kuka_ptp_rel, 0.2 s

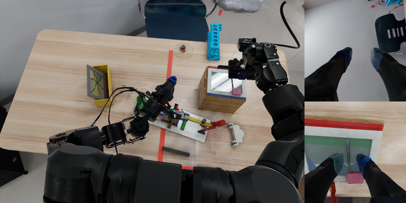R joints 66 36 -65 52 68 -11 -72, 414 -224 175, 20 2 -98, 5 -100 0, 19. L joints -23 -30 71 93 72 8 38, 345 1 224, 90 -44 1, 12 23 -96, 29. Camera -6 22 863, 38 5 -92, 13 -99 0

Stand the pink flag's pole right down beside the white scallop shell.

R: PTP_REL {A1 -0.30, A2 -0.82, A3 -0.12, A4 -1.64, A5 -0.07, A6 0.73, A7 1.05}
R: GRIP(19.8)
L: GRIP(28.2)
